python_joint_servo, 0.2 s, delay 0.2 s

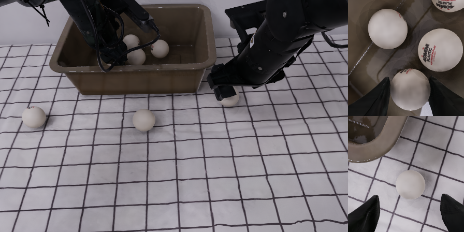R joints 21 109 -64 0 22 0, 408 -130 65, 42 17 -89, 38 -93 0, 62. L joints -19 143 -123 -4 51 36, 551 110 31, 35 -12 -93, -76 -62 -20, 39. Camera -16 -33 443, 69 2 -73, 0 -100 -3
right.servo_j([0.371, 1.896, -1.120, -0.003, 0.380, -0.003])
right.gripper.move(0.062)
left.servo_j([-0.333, 2.501, -2.140, -0.070, 0.888, 0.628])
left.gripper.move(0.039)

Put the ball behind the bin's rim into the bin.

right.servo_j([0.371, 1.896, -1.120, -0.004, 0.380, 0.001])
left.servo_j([-0.333, 2.489, -2.130, -0.069, 0.882, 0.628])
left.gripper.move(0.034)
